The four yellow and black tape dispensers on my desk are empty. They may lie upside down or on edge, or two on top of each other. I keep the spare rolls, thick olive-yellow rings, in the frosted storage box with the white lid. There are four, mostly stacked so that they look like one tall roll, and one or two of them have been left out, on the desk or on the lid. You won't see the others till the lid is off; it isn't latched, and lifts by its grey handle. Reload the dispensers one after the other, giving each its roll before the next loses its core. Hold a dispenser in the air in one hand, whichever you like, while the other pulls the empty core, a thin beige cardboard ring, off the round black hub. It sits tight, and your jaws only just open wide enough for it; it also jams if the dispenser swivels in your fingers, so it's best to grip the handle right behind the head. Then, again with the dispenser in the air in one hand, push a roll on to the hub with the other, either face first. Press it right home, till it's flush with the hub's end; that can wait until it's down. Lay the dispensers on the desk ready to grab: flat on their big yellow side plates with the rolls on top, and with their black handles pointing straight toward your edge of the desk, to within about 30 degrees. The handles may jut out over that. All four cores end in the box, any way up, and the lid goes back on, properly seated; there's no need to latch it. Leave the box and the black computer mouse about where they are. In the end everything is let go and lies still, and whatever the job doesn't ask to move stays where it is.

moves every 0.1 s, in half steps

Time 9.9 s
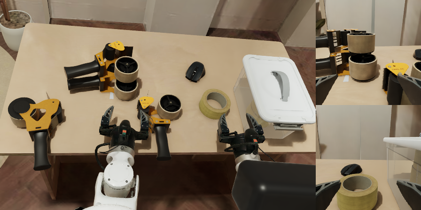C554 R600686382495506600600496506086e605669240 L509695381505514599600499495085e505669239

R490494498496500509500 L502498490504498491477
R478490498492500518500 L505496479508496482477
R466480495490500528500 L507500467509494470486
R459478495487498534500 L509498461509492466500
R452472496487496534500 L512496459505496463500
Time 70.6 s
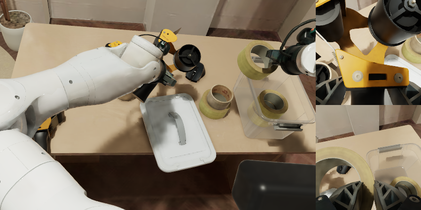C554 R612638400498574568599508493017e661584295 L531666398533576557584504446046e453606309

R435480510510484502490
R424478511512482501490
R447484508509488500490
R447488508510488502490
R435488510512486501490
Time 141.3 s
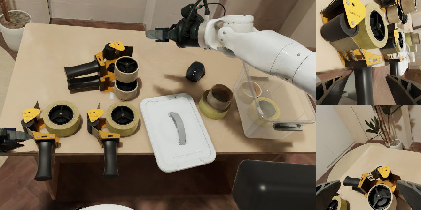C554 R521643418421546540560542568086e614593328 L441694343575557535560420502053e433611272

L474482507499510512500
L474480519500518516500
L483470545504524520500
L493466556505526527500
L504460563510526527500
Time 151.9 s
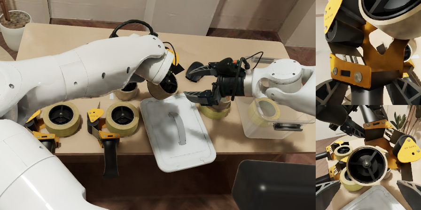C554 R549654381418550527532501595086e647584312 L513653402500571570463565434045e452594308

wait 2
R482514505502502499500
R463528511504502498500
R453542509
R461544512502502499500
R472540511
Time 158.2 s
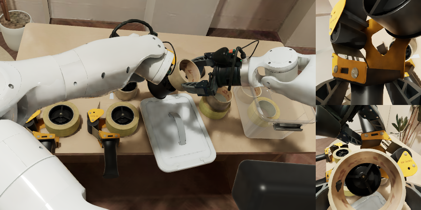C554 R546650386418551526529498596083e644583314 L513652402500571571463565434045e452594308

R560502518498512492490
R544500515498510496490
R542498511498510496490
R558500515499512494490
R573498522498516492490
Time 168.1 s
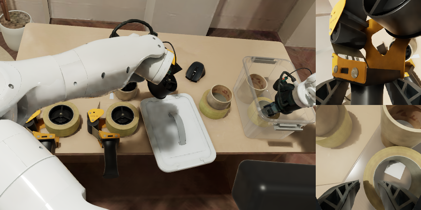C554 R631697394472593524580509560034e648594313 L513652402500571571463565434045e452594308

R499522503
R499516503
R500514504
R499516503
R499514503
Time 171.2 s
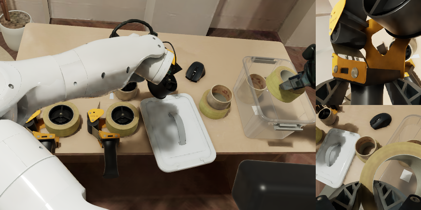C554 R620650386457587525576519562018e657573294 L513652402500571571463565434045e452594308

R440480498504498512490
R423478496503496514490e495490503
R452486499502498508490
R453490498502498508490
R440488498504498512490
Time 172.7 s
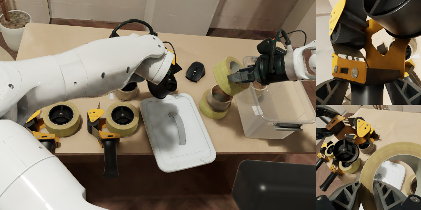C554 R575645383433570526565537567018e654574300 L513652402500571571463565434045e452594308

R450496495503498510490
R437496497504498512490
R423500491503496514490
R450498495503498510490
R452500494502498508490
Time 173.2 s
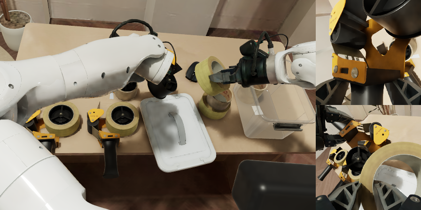C554 R561645382427563527560541568018e651576304 L513652402500571571463565434045e452594308

R444498498503498510490
R442500493501496511490
R455500497502498508490
R471498497
R476500497503500505490
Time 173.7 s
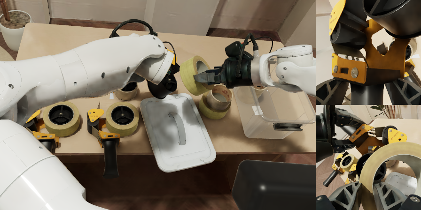C554 R550645381423557527557544570018e647577308 L513652402500571571463565434045e452594308

R477500499501500506490
R478502496
R481498499502498504490
R484496500
R484498500502500504490
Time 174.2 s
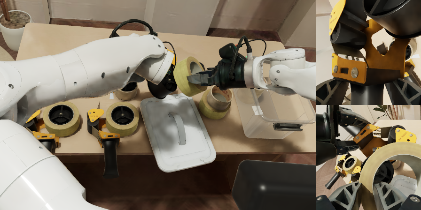C554 R546646380421555526555545570018e646578310 L513652402500571571463565434045e452594308

R482496500
R486498499502500504490
R491496500
R497498499
R498496501
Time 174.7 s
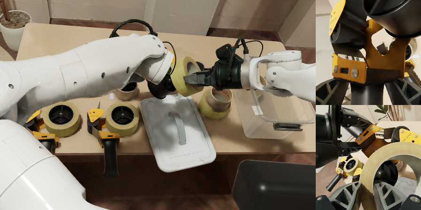C554 R544646380420554527554546571018e645579311 L513652402500571571463565434045e452594308

R498496501
R499496503
R499494503
R499496503
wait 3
R486500499499500503490
R473500496
R465504494500500504490
R464504492
R469508489
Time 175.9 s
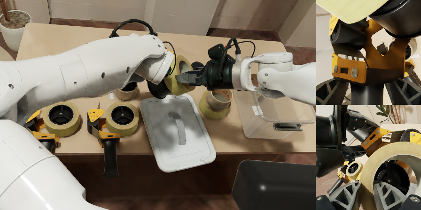C554 R537646379419551527553546571018e642580313 L513652402499571571463565434045e452594308

R472504490
R479512495
R483520498
R486522499502502492490
R484518500504504482490
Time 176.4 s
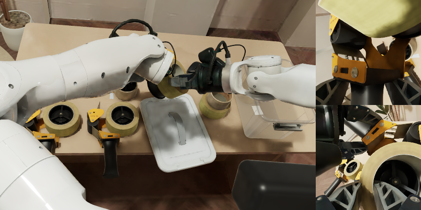C554 R533651379421555529556544570018e639580316 L513652402499571571463565434045e452594308

R486514499507504483490
R489514501507502487490
R494512501505500493490
R496512500
R494512501
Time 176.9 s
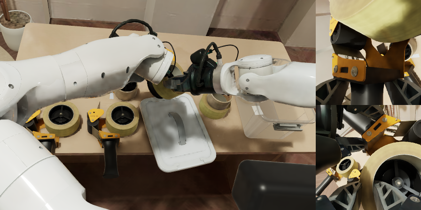C554 R531653379426559532560536571018e635578318 L513652402499571571463565434045e452594308

R491516500
R491518500
R493516499
R496510497
R499506498
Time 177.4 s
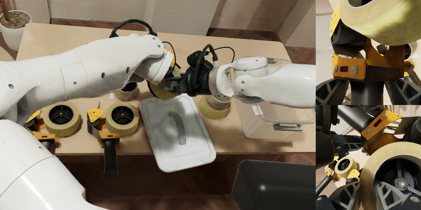C554 R529655380426559533560536571018e634579319 L513653402499571571463565434045e452594308

R498504496
R498504496
R498504496
R498504496
R498504496
R499504498
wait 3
R501500497500500500517
R499500498500500500517
R500500500500500500514
R506500506
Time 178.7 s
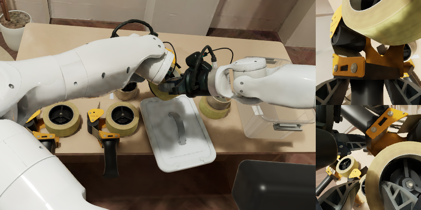C554 R528656379426559532560536572033e634579319 L513652402500571571463565434044e452594308

R505500504
R504502503
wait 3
R516480500
R529462498
R537468514502502499540
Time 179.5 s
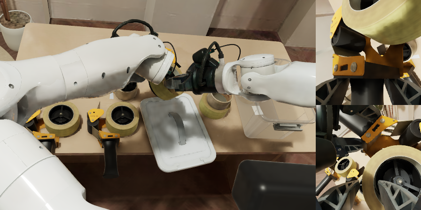C554 R533652380427560533561536571040e636578317 L513652402500571571463565434044e452594308

R536488521502500499540
R538504529504500498538
R538506534504502498519
R516516521501500497508
R493524508
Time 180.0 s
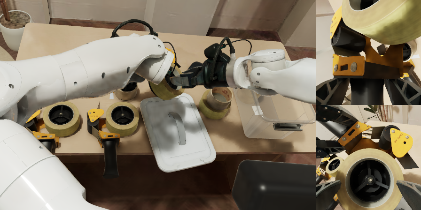C554 R541654387429561535563533571085e638578316 L513652402500571571463565434044e452594308

R479526500500500500500
R478524501
R477522499
R478524498502498499500
R485516497
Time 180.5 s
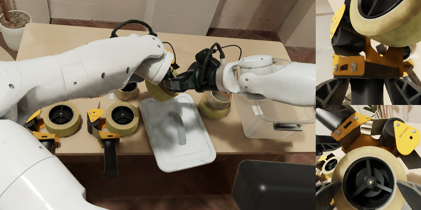C554 R537659388429560536563532571085e635581319 L512653402499571570463565434044e452594308

R492508493 L503498501
R496506493495496503500 L505496502
R496506493492494506500 L505496502
R496504493491494509500 L505496502
R496504493491492509500 L503496501
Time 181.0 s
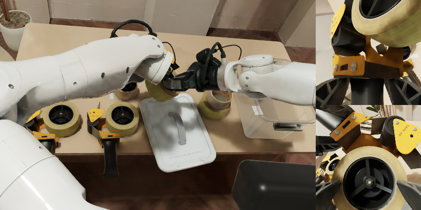C554 R537660388425558532560537571086e635583319 L513653402499571570463565434044e452594308

R494502492494494506500
R494502494
R502486492501500497500
R512470489503502494500
R517458489506502494500
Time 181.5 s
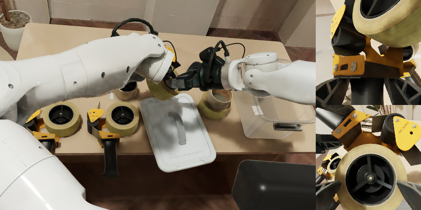C554 R539657388427560533561536571086e636581318 L513652402500570571463566435044e452594308

R518458491506502494500 L496508497
R510476493 L496508497
R497488495 L498508496
R494496494 L499506498
R495496496 L499504498
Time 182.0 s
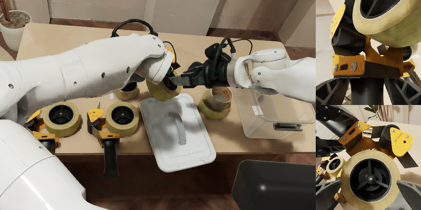C554 R542653387428561535562533571086e639578316 L513652402500571571463566434044e452594308

R495496496
R495496496
R495498496
R496498497
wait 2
R522490504501498497460 L479510502497496490490
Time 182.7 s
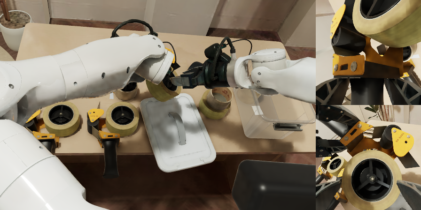C554 R542652386428561534561533572079e639578315 L513653402500571570464565434044e451594307

R548482509501494493460 L458520502497492481490
R566492517501488486460 L435522505498484476490
R568506518502482478476 L433522506498480474490
R554510517501488481488 L446516506499484480490
R551512516503486480500 L446516506501482481490
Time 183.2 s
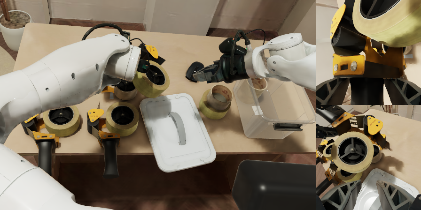C554 R555652388433570525556524579029e640574313 L499659403505572569486569429044e444600299

R558520512503480476500 L439518505502480478490
R550518514501486481500 L444516505502482483490
R549520515501488481500 L444516505502480483490
R557528513501482477500 L442518506503478480490
R548522513501486481500 L442516506501480486490
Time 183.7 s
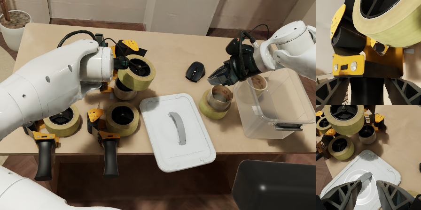C554 R568657390444581516546514588029e636573315 L485664403504571570510570429044e440604293

R548526513501486481500 L444516505501480486490
R553534510501480477500 L442516506504476482490
R547530511501486481500 L442514506502478487490
R544532511501486481500 L443516503503478489490e494520485
R550540509501482477500 L440518507504474486490e496524484
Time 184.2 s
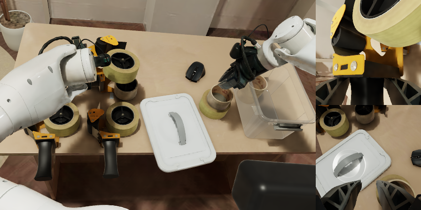C554 R579664392457590509533506594029e630574318 L471669404498569572533568435044e438607289

R541534510500486479500 L443518503503476489490
R540536508501484481500 L444518505504476491490
R543544509502480478500 L439518505503472489490
R537540505501486481500 L446516504502476492490
R522534504500490484500 L448516505503478494490
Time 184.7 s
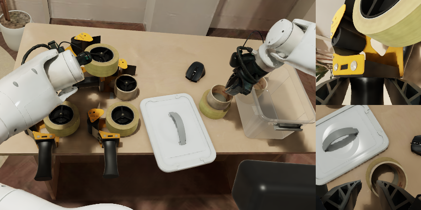C554 R588673394472596506520500598029e625577322 L457674405488569572552566446044e438611287

R518536504500488484500 L440520507505472493490
R512532501501490488500 L446518506503476494490
R507516501500496496500 L451520506503476494490
R505504502 L446524509503472494490
R503502501 L451520506503476496490
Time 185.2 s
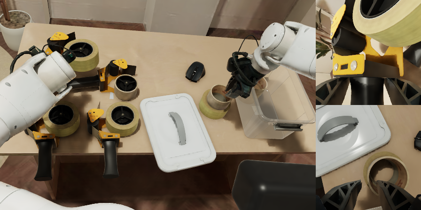C554 R590677395477597505515499599029e622579324 L442681405474568568566564461044e440615288

R503504501 L451522506503476496490
R503504501 L446526509503472496490
L451524506504476498490
L453528505504476498490
L449536507502470499490
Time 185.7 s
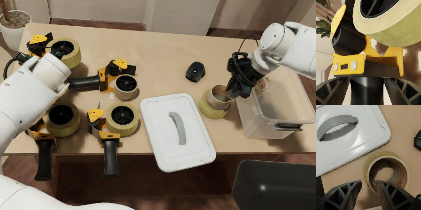C554 R590678395477597504514499599029e622579324 L429688406461568562575563478044e443620292

L455530506502474499490
L463534504502476499490
L464540505502474499490
L472540503500478500490
L483534502501484502490
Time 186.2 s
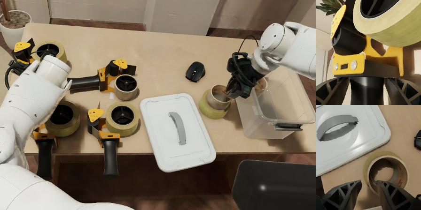C554 R590678395477597504514499599029e622579324 L421698406449568552578563494044e450627299

L490528503501488502490
L497526504500492500490
L498514505
L496510505
L497510504
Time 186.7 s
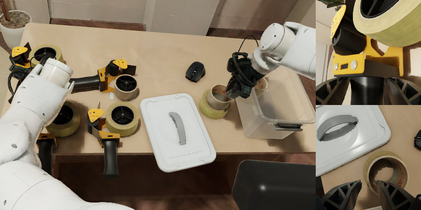C554 R590678395477597504514499599029e622579324 L420703406446569549578563498044e455630302

L501514502
L502514504
L499514503
L499510503
L499504503503500501514
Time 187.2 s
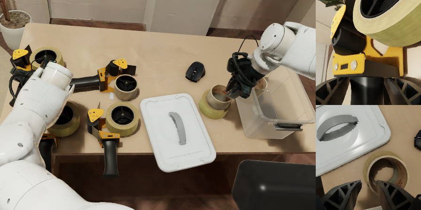C554 R590678395477597504514499599029e622579324 L420707406446568549578563498045e456631303

L502502504502500499509
L502502504500500500507e501492506
hold
hold
hold
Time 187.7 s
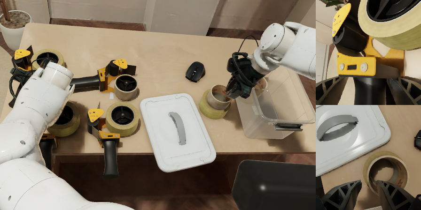C554 R590678395477597504514499599029e622579324 L419707407445568549578563499053e456630303

hold
hold
R500518500 L517482484
R500538500 L530466471
R500546500 L536458461
R500544500 L539456459
